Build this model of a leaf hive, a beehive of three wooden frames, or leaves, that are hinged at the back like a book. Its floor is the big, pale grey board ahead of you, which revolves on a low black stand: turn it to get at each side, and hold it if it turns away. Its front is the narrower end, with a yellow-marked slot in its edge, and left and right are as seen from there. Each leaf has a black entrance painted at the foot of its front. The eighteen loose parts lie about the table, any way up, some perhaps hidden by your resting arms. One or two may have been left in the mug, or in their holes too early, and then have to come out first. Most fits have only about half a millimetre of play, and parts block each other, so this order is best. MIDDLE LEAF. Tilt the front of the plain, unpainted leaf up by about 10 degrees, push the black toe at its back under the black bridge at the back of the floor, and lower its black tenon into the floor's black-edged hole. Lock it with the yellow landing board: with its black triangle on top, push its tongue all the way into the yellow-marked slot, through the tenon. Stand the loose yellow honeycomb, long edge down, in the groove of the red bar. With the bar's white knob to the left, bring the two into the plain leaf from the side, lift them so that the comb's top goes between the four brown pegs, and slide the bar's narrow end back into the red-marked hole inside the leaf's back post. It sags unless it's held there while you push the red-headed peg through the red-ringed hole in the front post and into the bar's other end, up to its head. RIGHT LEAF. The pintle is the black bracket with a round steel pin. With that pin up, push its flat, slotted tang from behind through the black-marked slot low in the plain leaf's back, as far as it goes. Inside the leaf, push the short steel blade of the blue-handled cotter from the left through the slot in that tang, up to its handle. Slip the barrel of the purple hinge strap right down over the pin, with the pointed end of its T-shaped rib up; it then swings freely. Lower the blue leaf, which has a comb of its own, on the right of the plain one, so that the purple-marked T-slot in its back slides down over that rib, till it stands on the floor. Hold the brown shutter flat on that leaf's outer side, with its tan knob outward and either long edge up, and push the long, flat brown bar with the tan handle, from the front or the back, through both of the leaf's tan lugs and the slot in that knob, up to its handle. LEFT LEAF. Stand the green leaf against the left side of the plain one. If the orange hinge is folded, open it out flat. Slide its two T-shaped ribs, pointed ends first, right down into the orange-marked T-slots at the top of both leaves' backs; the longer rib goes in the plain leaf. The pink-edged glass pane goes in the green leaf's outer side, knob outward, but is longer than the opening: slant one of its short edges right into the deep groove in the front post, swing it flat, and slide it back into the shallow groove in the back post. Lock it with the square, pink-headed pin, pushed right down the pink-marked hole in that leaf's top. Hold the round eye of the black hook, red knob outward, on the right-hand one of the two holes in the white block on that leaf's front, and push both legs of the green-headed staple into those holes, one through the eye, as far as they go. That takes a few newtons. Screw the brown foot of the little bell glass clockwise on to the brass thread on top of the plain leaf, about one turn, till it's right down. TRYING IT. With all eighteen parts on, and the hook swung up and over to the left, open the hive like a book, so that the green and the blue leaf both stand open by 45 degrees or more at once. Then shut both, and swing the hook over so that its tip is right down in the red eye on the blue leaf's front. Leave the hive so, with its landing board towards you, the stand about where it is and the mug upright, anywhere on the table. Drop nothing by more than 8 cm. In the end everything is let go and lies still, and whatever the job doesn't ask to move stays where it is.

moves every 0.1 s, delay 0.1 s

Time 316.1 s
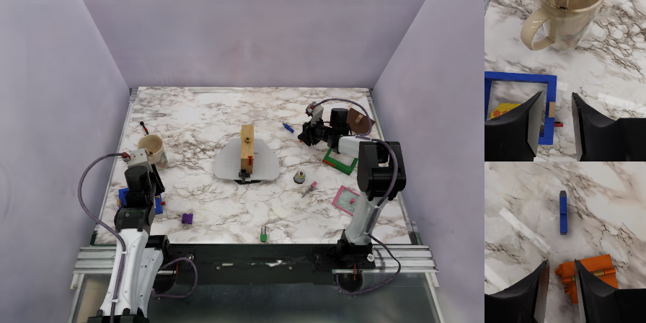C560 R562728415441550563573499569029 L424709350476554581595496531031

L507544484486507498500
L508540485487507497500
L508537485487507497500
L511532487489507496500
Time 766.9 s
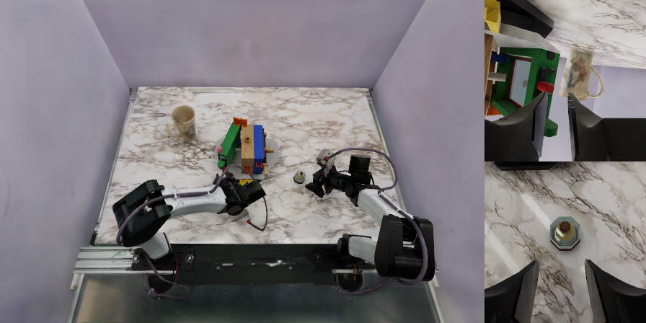C560 R564726360430550551559500581053 L483718359483570569411520458022

L504505506499500495500
L504505505498500495500
L505504504498500495500
L504504503498500495500
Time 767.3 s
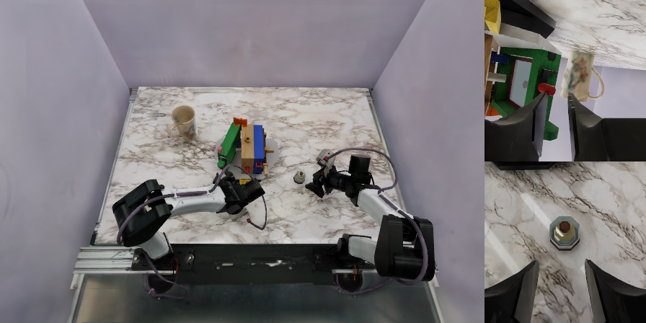C560 R564726360430550551559499581053 L483718360484570570411521459022

L504504503498500495500
L504504503498500495500
L503503503499500496500
L503502501
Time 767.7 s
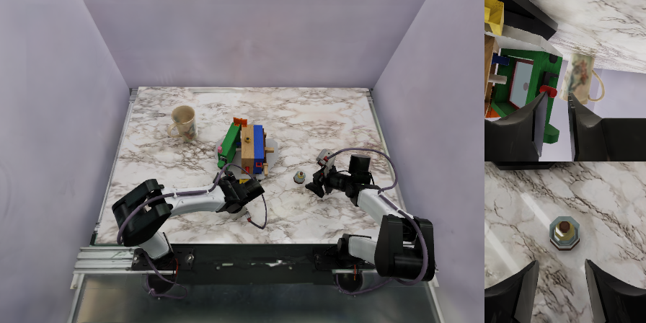C560 R564726360430550551559499581053 L484719361486571569412523458022

L502501500
hold
hold
hold
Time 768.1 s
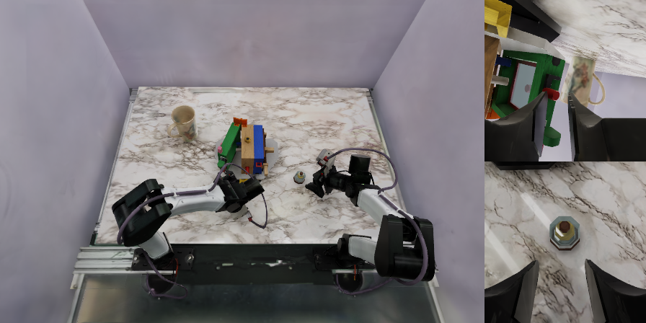C560 R564726360430551551559500581053 L484719361487572569412524459022

hold
L502497501500500500517
L504495502500500500517
L505495505500499500519
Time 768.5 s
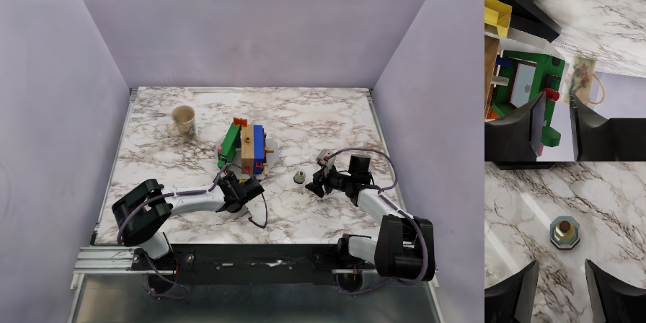C560 R564726360430551551559500581053 L484719361487572569412524459038

L507496509500499499508
L508496512500498499505
L509495515501498498500
L512492514503498495500
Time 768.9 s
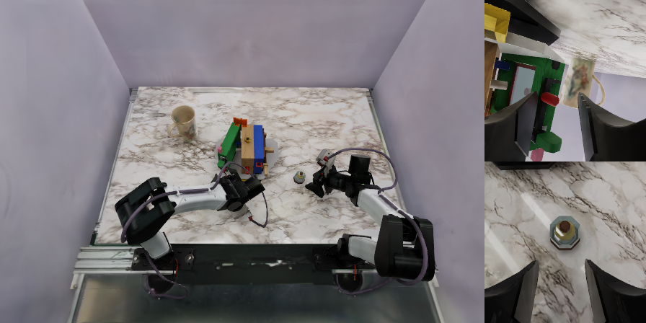C560 R564726360430551551559500581053 L485720363485572568413522457045

L514491513504498493500
L515489509506497491500
L515489508507496489500
L514488506508495487500
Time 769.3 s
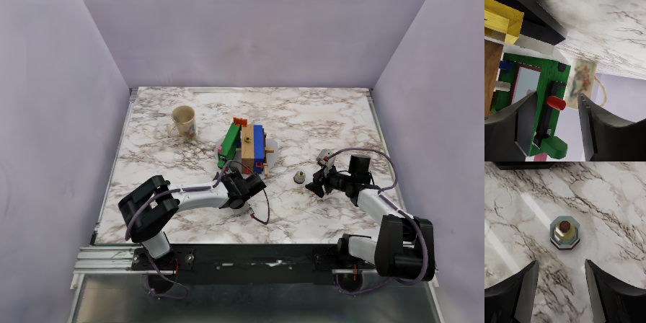C560 R564726360430551551559500581053 L486721364487571569414526456045

L513488505509495486500
L511488504510495486500
L509488502510495486500
L508488500510495487500
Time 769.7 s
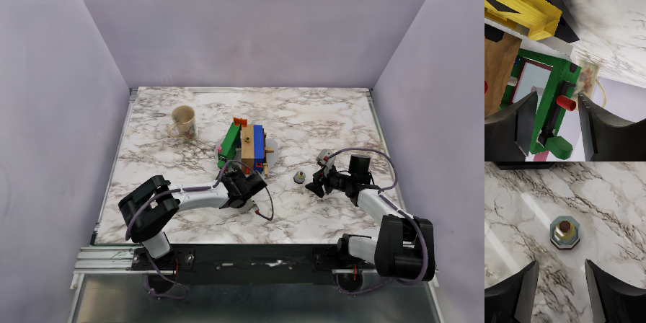C560 R564726360430551551559500581053 L488720366492569572418537455045

L508486499511496486500
L509483499511496485500
L508481499512496484500
L509479499512497484496
